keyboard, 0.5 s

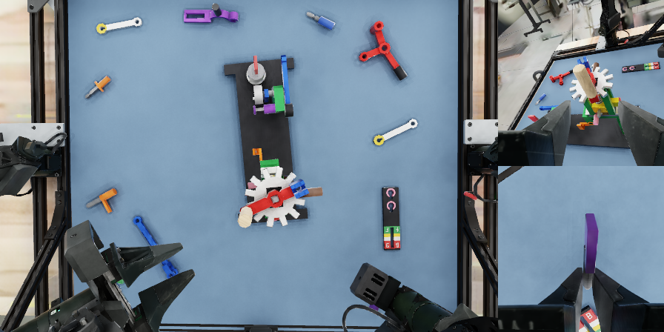R 247 634 -257, -11 99 -6, -86 -6 51, 7. L -98 380 -127, 81 41 41, 26 38 -89, 38. Camera 697, -3 100 -2, 100 3 0

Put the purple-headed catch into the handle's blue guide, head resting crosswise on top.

R> a95 r61 w56 i3 j31 x7
